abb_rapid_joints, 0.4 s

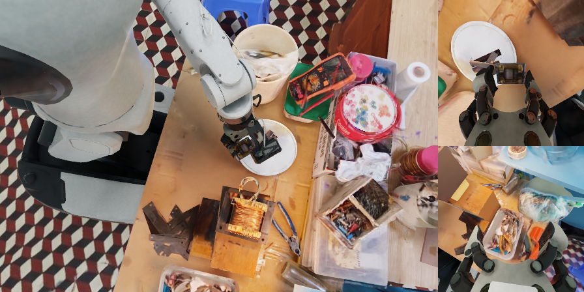R joints -129 -65 130 -103 -63 -49 13, 257 -449 222, 76 31 -57, 38 -93 0, 121. L joints 79 -83 -42 -87 84 -2 -59, 288 -19 80, 25 -28 -93, -75 -66 0, 61. Camera 256 -229 848, -4 25 -97, 99 17 0
T_ROB_R: MoveAbsJ [-129.0,-65.4,130.4,-103.1,-62.5,-48.8,12.5], vmax, fine, tool0;
T_ROB_R: g_MoveTo 120.6;
T_ROB_L: MoveAbsJ [79.2,-82.7,-41.7,-86.9,83.7,-2.5,-58.9], vmax, fine, tool0;
T_ROB_L: g_MoveTo 61.0;

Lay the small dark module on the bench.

T_ROB_L: MoveAbsJ [81.6,-78.3,-31.6,-92.8,86.4,-12.7,-59.1], vmax, fine, tool0;
T_ROB_L: g_MoveTo 19.8;
